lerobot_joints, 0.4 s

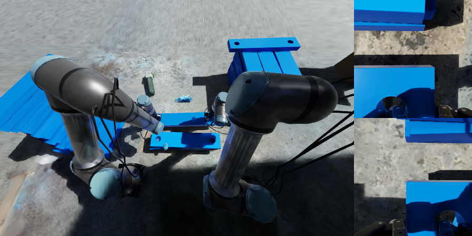R joints 86 -51 124 -162 -90 -10, 492 -211 64, 0 0 -100, -11 99 0, 39. L joints 67 -54 133 -169 -90 -29, 441 259 62, -1 0 -100, -10 99 0, 39. Camera 84 -10 968, 40 9 -91, 10 -99 -5
{"right_j1.pos": 85.6, "right_j2.pos": -51.3, "right_j3.pos": 123.6, "right_j4.pos": -162.0, "right_j5.pos": -90.3, "right_j6.pos": -10.4, "right_grip.pos": 44, "left_j1.pos": 66.7, "left_j2.pos": -53.8, "left_j3.pos": 132.8, "left_j4.pos": -168.7, "left_j5.pos": -89.9, "left_j6.pos": -29.3, "left_grip.pos": 44}

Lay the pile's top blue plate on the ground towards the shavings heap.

{"right_j1.pos": 85.7, "right_j2.pos": -48.3, "right_j3.pos": 122.8, "right_j4.pos": -164.5, "right_j5.pos": -90.3, "right_j6.pos": -10.3, "right_grip.pos": 0, "left_j1.pos": 66.9, "left_j2.pos": -50.4, "left_j3.pos": 131.9, "left_j4.pos": -171.5, "left_j5.pos": -90.0, "left_j6.pos": -29.0, "left_grip.pos": 0}
